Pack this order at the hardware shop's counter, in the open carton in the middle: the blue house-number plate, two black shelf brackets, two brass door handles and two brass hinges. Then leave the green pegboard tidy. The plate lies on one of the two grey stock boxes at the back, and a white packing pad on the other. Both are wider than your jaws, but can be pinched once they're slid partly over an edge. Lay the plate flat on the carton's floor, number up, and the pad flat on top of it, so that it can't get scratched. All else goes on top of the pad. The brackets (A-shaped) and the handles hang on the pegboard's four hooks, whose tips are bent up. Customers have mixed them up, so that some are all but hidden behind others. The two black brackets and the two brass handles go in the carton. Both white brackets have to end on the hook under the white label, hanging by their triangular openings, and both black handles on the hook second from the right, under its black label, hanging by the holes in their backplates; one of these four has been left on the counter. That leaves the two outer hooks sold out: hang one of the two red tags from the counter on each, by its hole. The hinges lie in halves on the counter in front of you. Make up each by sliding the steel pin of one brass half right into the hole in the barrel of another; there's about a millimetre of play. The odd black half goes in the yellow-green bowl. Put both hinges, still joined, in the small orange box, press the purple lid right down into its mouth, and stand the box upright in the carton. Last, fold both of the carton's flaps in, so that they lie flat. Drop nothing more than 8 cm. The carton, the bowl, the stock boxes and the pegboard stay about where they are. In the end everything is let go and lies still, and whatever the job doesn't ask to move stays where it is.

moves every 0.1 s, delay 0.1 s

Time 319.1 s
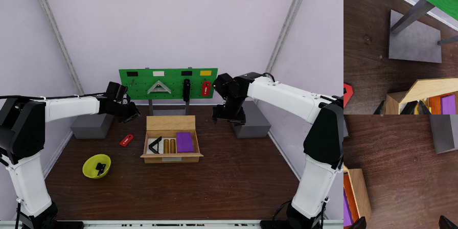C539 R559624380510595531599495483084 L455631406542573554586449503038

L478523480485521521506
L477520480486521521506
L476519479486521521505
L475519478485520521500
L474519479486520522500
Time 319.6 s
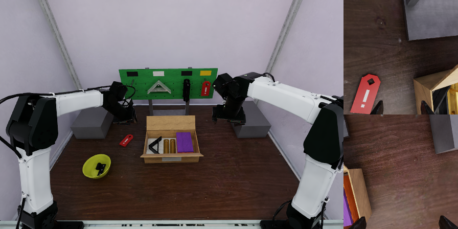C539 R559624380510595531599495483084 L449639403533588533594470487044

L472518480486519522500
L470518479486519523507
L470516480486519523507
L474510482489514518500
L478510484491510514511
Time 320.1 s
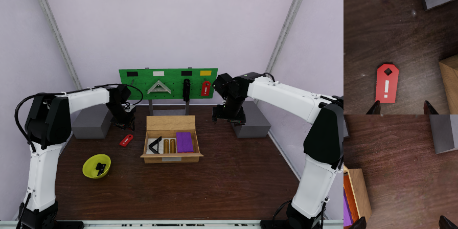C539 R559624380510595531599495483084 L443646399517597515594488467050

L482509486493507511511
L485509490494505509507
L487510491495504508500
L488508492496503507500
L489505493496502507500
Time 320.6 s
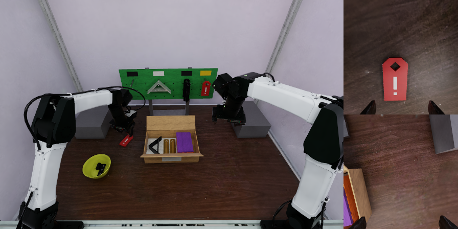C539 R559624380510595531599495483084 L439651397510599508591495459061

L490506493496502506500
L490509492495502506500
L491506492496501506500
L492501493497501505500
L492499493497500504500
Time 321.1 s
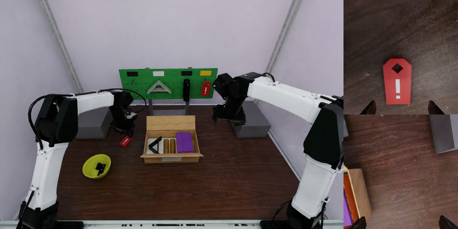C539 R559624380510595531599495483084 L438654397507600506590497457061

L493498493497500504500
L493498493497500503500
L493498493497499504500
L494498494498499503500
L496498496
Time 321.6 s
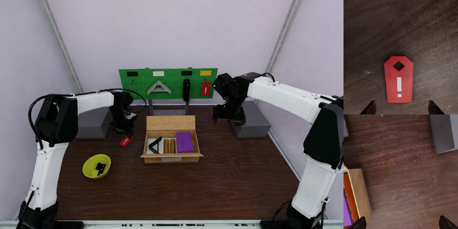C539 R559624380510595531599495483084 L438654396505600505590498456061

L498498498
L499498499
L500498500
L501498500
L501498500
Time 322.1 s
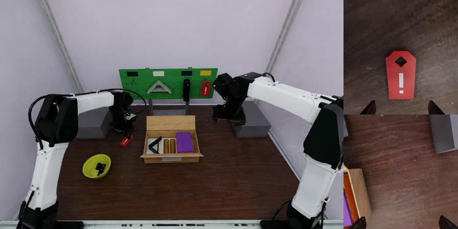C539 R559624380510595531599495483084 L437654395503600504590499456061

L501498500
L501498500
L501498500
L501498500
hold
L500498500
L500506500
L500512500
L500516500
L501512504
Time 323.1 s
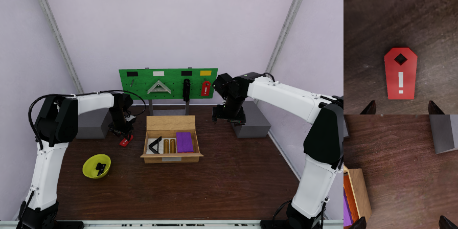C539 R559624380510595531599495483084 L436656394502600502590499457061

L502511506
L502510506
L501513504
L501514503
L501515503
